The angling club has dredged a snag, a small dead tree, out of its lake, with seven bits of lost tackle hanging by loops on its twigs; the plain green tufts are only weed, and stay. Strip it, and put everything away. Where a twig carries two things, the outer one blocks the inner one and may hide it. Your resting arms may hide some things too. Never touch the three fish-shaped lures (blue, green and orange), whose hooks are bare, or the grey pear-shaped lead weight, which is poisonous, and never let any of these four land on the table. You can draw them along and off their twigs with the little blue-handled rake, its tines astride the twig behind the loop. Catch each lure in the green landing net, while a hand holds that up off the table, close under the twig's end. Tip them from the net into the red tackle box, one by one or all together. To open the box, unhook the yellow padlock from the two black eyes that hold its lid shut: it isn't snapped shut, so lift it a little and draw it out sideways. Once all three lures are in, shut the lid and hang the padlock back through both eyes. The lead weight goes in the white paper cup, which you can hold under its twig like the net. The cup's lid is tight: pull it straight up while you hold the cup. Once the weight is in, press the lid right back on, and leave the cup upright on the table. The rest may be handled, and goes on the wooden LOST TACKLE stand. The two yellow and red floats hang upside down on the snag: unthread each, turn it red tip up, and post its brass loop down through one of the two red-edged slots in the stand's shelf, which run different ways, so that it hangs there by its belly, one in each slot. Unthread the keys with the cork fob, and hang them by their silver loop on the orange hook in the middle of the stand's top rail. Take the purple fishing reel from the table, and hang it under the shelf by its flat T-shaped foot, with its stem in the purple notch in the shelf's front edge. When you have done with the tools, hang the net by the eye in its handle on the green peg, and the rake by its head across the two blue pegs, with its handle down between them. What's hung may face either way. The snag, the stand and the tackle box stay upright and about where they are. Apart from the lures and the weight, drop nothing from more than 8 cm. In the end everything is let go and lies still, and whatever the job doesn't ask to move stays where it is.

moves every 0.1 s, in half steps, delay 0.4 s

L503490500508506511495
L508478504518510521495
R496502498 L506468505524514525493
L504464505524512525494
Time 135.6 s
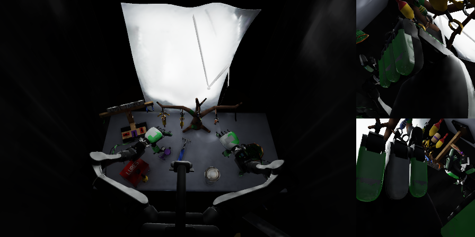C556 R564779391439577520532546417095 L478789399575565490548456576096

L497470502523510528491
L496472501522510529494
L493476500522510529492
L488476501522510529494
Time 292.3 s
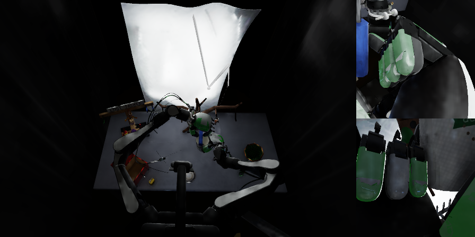C556 R538796396413541528469499405067 L530745387505593463599491491020

R514510445500488493490
R515506446501490494490
R513506435499486498490
R520514420496482495490
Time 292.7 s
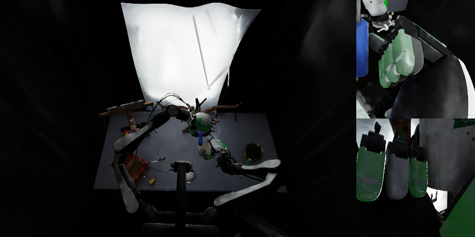C556 R541798385412543520478501402067 L530745387505593463599491491020

R514508445498488497490
R512502449497488500490
R512502436495486504490
R517508420493484500490
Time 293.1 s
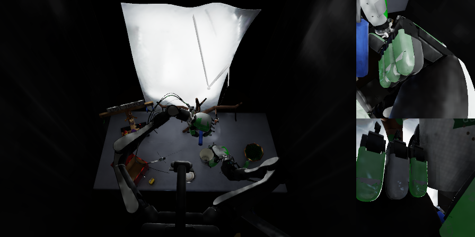C556 R544800374411545512487501401067 L530745387505593463599491491020

R511506444494488499490
R507504452494490502490
R507504452494490505490
R510510450491490502490
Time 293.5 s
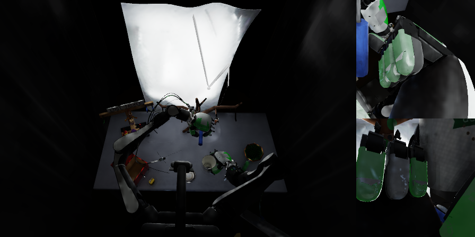C556 R547801363410544503496499400067 L530745387505593463599491491020

R509510458492492503490
R506506468495494504490
R506506478
R503512488
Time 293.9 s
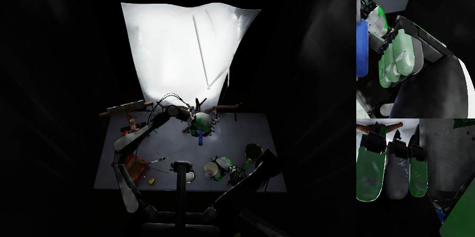C556 R549802353410542494504494400067 L530745387505593463599491491020

R501514494
R500518497
R502518499
R502518499
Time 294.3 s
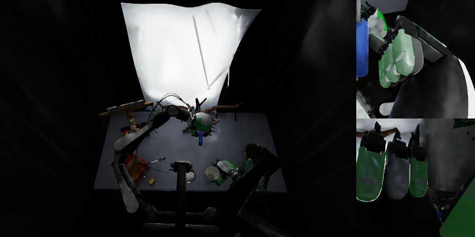C556 R549803348409541490507492401067 L530745387505593463599491491020

R500518497
R500512497
R500506500
R502502499
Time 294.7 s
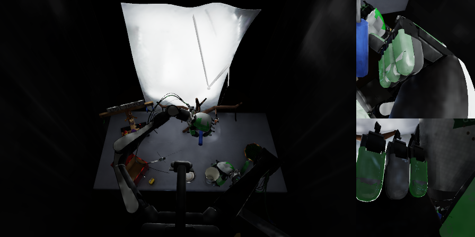C556 R549806347409540490508492401067 L530745387505593463599491491020

R503502500
hold
hold
hold
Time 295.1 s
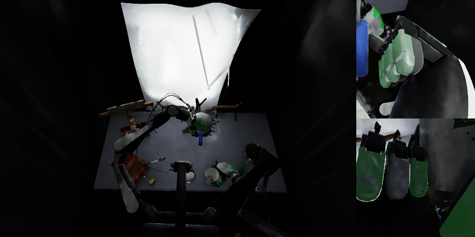C556 R549807347409540489508491401067 L530745387505593463599491491020

hold
R500502500499500498532
R500502500499500498532
R502502499499500498526
R500500497500500500515
R499500498500500500510
R499500498500500500507
R499502498497500500505
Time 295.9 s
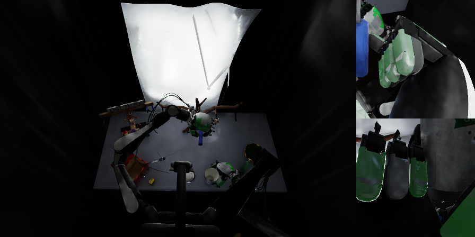C556 R550808347409541490508491401080 L530745387505593463599491491020

R500502497497500500505
hold
hold
hold
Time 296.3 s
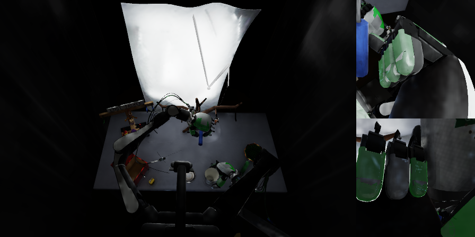C556 R550807348409541490508492401088 L530745387505593463599491491020

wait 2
R524484502
R549470506
R571462511504498495500
R576460518505498494500
R563474517512492483500
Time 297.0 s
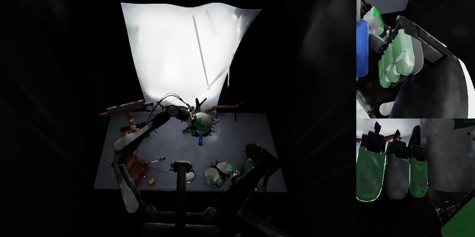C556 R550807347409539489507490401089 L530745387505593463599491491020

R551488514517486470500
R534496512518484467495
R526498511519484468495
R520498507517484470493
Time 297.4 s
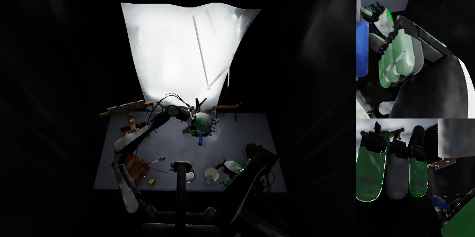C556 R561801348409541489507490401089 L530745387505593463599491491020

R515500504516484471494
R515500504516484471491
R515500504516484471494
R516500505516484471492
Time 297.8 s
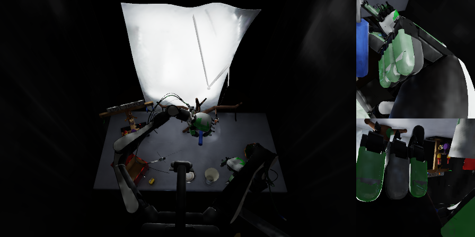C556 R569801351423562487517500401088 L530745387505593463599491491020

R516500505516484471494
R516500505516484471491
R516502505516484471494
R519504506516484471492
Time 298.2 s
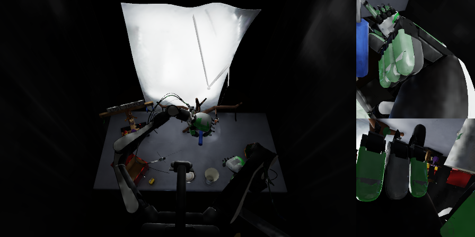C556 R574802353441580487529507405080 L530745387505593463599491491020

R521504504517486472494
R521506502515486474491
R523510500514486472494
R524510502516486471491
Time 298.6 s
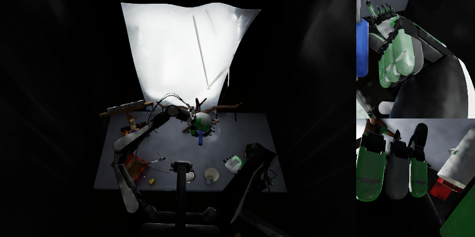C556 R579802355462592492542510410072 L530745387505593463599491491020

R525510504516486471494
R528510504516486471492
R532510506516486471495
R533508508517486472500
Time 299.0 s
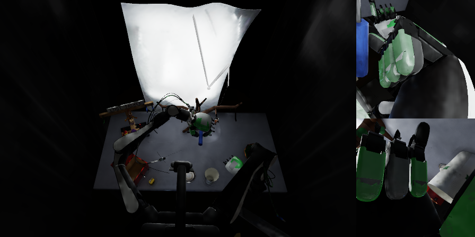C556 R584802357484599501554510417063 L530745387505593463599491491020

R533508508516486471500
R530506507517486470500
R528506507517486470500
R526506505517486472500
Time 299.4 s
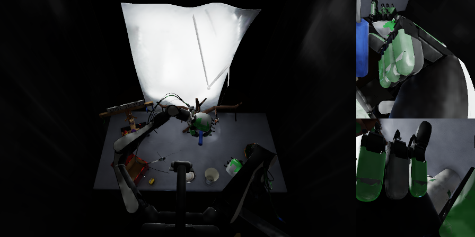C556 R590803358505599512565506424056 L530745387505593463599491491020

R524506505514488475500
R518506504510492483500
R514508505508494487500
R512508506508494487500
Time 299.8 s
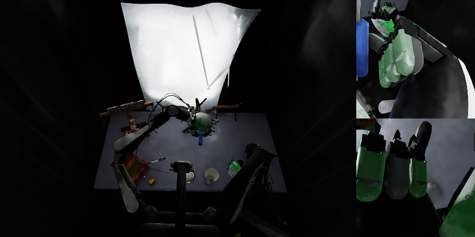C556 R596803360525593526573500432056 L530745387505593463599491491020

R512508506508494487500
R512508506506494488500
R512508506506496488500
R508506504504498492500
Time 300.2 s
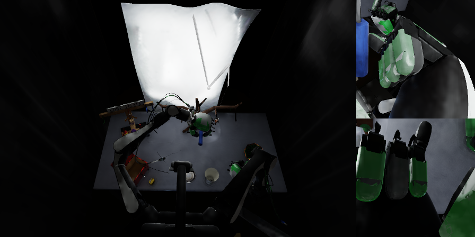C556 R599804362535587534577494436056 L530745387505593463599491491020

R503504500
hold
hold
hold
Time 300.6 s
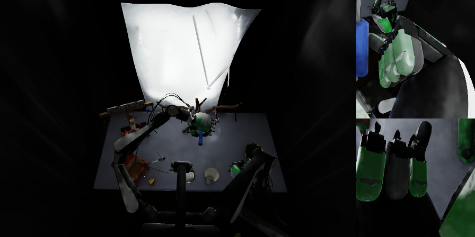C556 R602805363541583539578491438056 L530745387505593463599491491020

R509514508
R515526516
R516532515
R514528512
R512522509
R508518507
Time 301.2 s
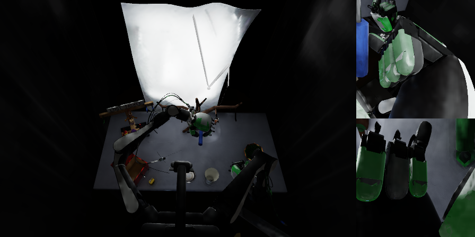C556 R603807364541582540578490438055 L530745387505593463599491491020

R506516505
R506516505
R506516505
R506516505
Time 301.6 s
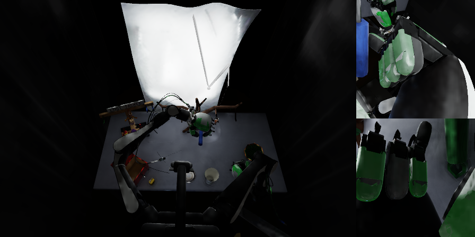C556 R605811366541582540578490438055 L530745387505593463599491491020

R504512505
R501506502
hold
hold
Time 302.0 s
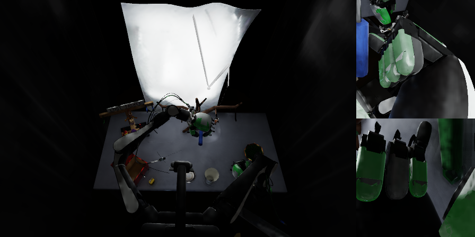C556 R607814367541582540578490438055 L530745387505593463599491491020

hold
R500502500498500501460
R500500500500500500460
R500500500500498500460
R500500500500498500476
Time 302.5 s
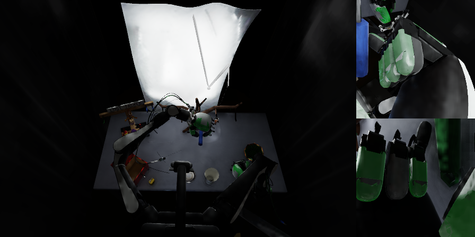C556 R607815368541582540578490438055 L530745387505593463599491491020

R500500500500500500482
R500500500500500500482
R500500500500500500482
hold
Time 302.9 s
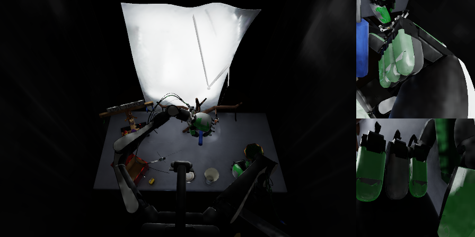C556 R607815368541582539578490439023 L530745387505593463599491491020

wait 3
R500474500
R500450500
R475446514498488501490
R450450533498476501490
R453466530497478500490
R451474532494478499490
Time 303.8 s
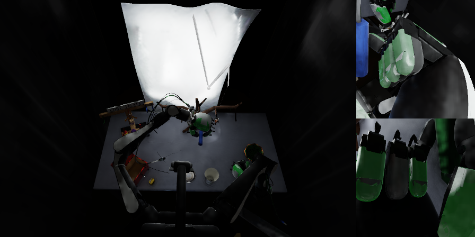C556 R607814367541583538578490439023 L530745387505593463599491491020

R446478535491474502490
R454480529496478501490
R464474529499480498490 L530502503504494499490
R463476530493478498490 L560502503510488500490
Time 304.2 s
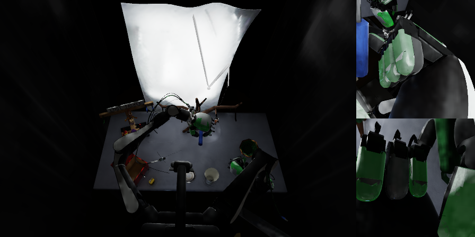C556 R600807371535584540585489449023 L530745387505593463599491491020

R458474534494476499490 L574502502514488499490
R459468538499474498490 L574504512511496504490
R460466540498472497490 L568506531504502509490
R468470534499476498490 L554506535502502509490
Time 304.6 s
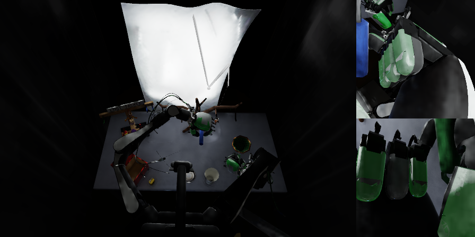C556 R591805376528588539592487463023 L532745388507593464600491495020

R468468534502474499490 L553504540498498504490
R462472533499470498490 L555504544494498502490
R470476527502478499490 L546502531
R475480526504480499490 L544504525494496499490
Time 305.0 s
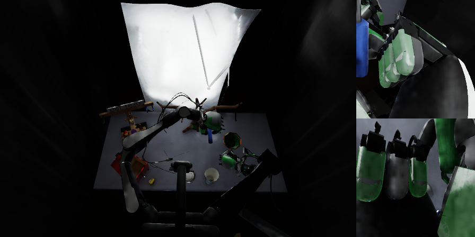C556 R581801381520590539597487480023 L544746392505595470600494499020

R474488519502478499490 L543504520
R470488520504478499490 L542504523496496498490
R481490514503486500490 L530502513
R484492512502488499490 L524506509499498498490
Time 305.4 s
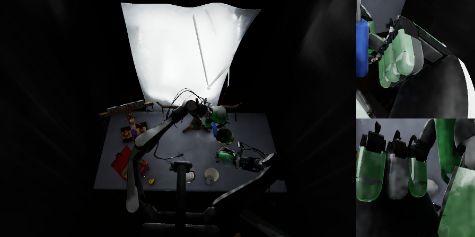C556 R574798385512591539599488497023 L551747401505595468600496501020

R485492514502490499490 L520510507499498498490
R488490517503490500490 L519510508
R490492513503492500490 L516510508499498498490
R491494512503492500490 L515506506
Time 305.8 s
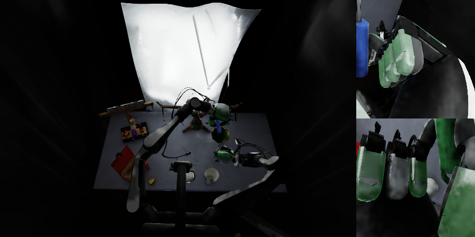C556 R570796388509591540599487508023 L556748405506594466600495504020

R490494510500492500490 L514506505498498497490
R488494511500492500490 L515506506
R488492511503494500490 L514506505
R492494506 L510504500
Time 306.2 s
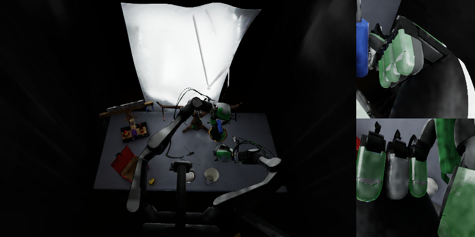C556 R568796390507591541598486514023 L559750408508594466600494506020

R497496502 L508500494
L506498495
L505498496
L503498498
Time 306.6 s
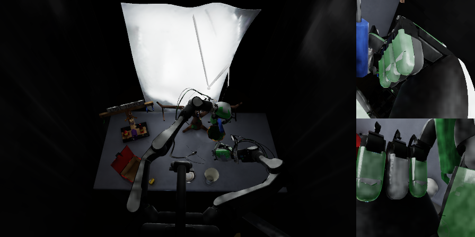C556 R566795391506591541597486518023 L560752410510593465599493508020

L505498496
L504498495
L502498496
L502498499
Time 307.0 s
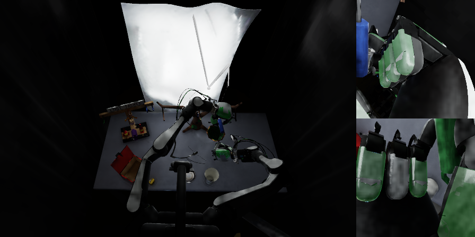C556 R566795391506591541597486518023 L561752409509593465599493507020

hold
hold
L503498498
L505498496
L503498498
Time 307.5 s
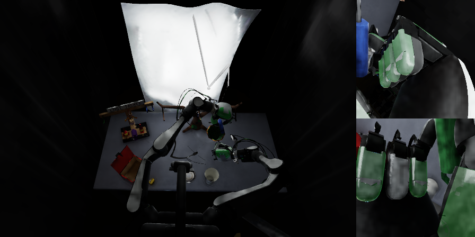C556 R566795391505591542597486518023 L561752409509593465599493507020

hold
hold
hold
L500516500502498499490
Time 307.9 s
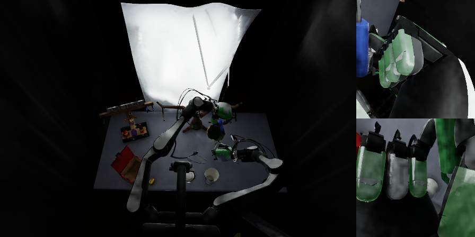C556 R566795391505591542597486518023 L561752409509593465599493507020

L501534502499496498490
L497546502
L495550504
L494530489
L498512471
L498498464
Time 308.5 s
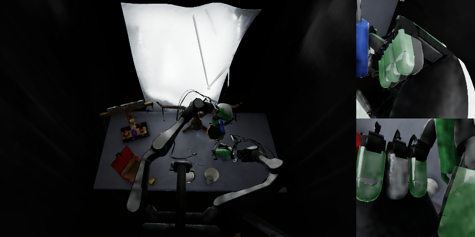C556 R566795391505591542597486518023 L562754408511593465599491507020

L495498466
L494494472
L494490475
L495488476
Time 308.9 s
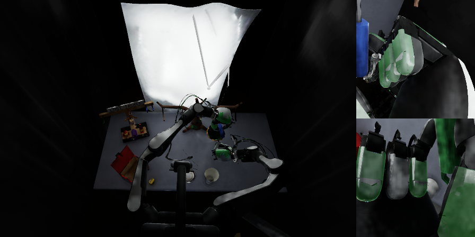C556 R566795391505591542597486518023 L562760405510593464599492508020

L496486475
L498488477
L497488480
L498492487
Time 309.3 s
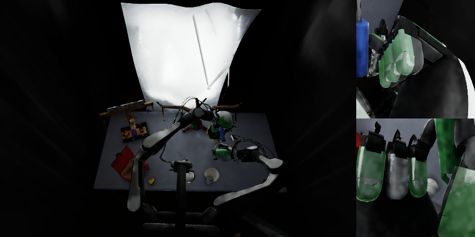C556 R566795391505591542597486518023 L562759399510593464599492508020

L497494490
L497496490
L497496490
L497496490
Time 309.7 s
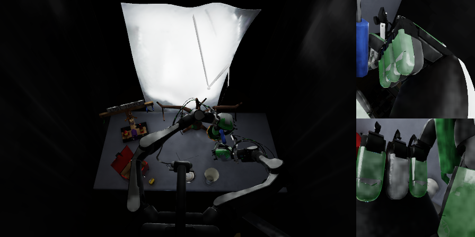C556 R566795391505591542597486518023 L562757394510593464599492508020

L499496488
L498496491
L498496497
L498498501
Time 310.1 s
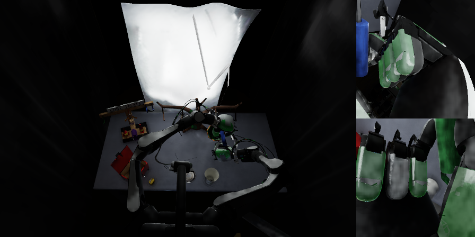C556 R566795391505591542597486518023 L562756391510593464599492508020

L498498504
L498498504
L498498504
L497498502
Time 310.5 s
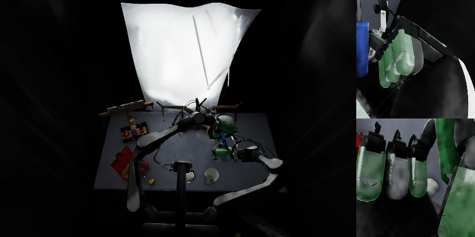C556 R566795391505591542597486518023 L563756389510593464599492508020

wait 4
L500484490
L500468477
L481466502507498500490
L461472534510494500490
L445482554508490501490
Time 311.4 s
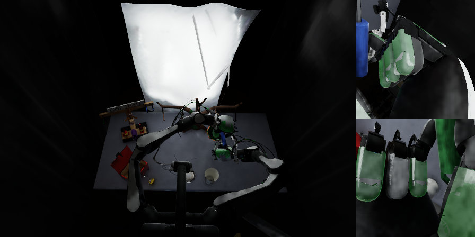C556 R566795391505591542597486518023 L562755390510593464599492509020

R500506490 L437490563510492503490
R501512482 L436492558511496504490
R501518472 L435494554511498504490
R495512476 L457496532506498501490
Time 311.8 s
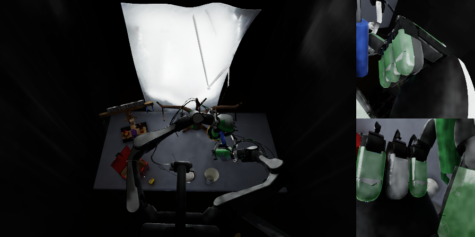C556 R566795391505591542597486518023 L559750390511594468599492510020

R480502487494488505490 L453496528507510502490
R469492496494476505490 L440494530514524505490
R477490502498480504490 L454494519507516502490
R471482514495482504490 L464498515506518501490
